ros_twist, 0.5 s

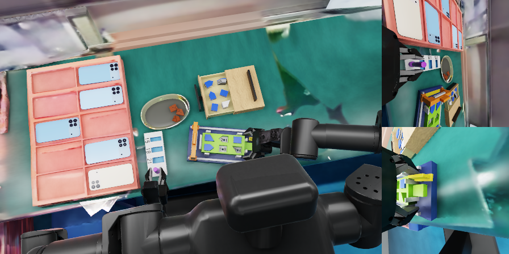R 257 -122 32, 10 45 -89, -98 22 1, 86. L 199 229 90, 85 -6 -53, -8 -100 -1, 29. Camera 65 122 1175, 25 -4 -97, -14 -99 0

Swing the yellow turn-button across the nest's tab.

right_twist: {linear: {x: -0.001, y: -0.007, z: 0.062}, angular: {x: 0.00, y: 0.00, z: 0.00}}
right_gripper: {position: 0.086}
left_twist: {linear: {x: -0.044, y: 0.001, z: 0.061}, angular: {x: 0.00, y: 0.00, z: 0.00}}
left_gripper: {position: 0.030}
